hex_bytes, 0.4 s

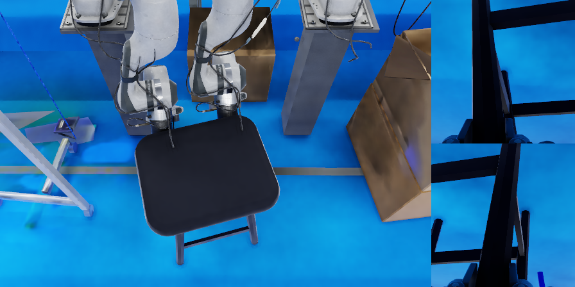R 44 1118 643, 7 77 -63, 99 0 11, 33. L -192 1113 578, 5 79 -61, 99 2 10, 34. Camera 1449, -1 86 51, 100 1 0

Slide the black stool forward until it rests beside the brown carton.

9E28B864C8137FD80AFF19E28B766B8127FE818FFF
